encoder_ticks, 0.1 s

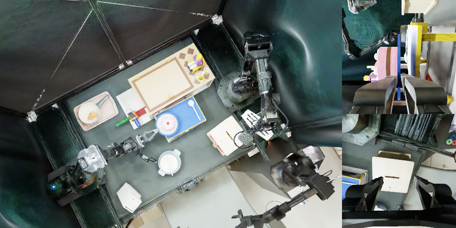R joints 67 -30 30 -6 85 53, -197 -365 237, -4 12 -99, -96 -26 1, 62. L joints 2 28 54 4 -84 91, 11 15 115, -3 -100 3, 1 -3 -100, 4. Camera -109 9 1459, 12 -7 -99, -48 -88 0
2811,1707,2385,1979,3010,2653,62,2076,2366,2665,2094,1093,3083,4

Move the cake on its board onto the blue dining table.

2811,1707,2385,1979,3010,2653,62,2080,2385,2668,2092,1093,3082,0
